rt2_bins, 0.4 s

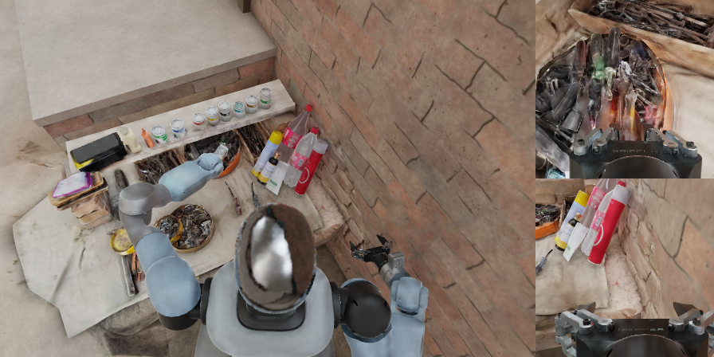R 298 -343 235, 78 20 -59, 26 -96 3, 104. L 714 242 76, 60 2 -80, -42 -84 -33, 27. Camera -132 20 1375, 51 0 -86, 3 -100 2

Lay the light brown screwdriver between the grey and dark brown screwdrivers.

0 128 128 128 128 128 128 0 75 89 150 106 139 210 255
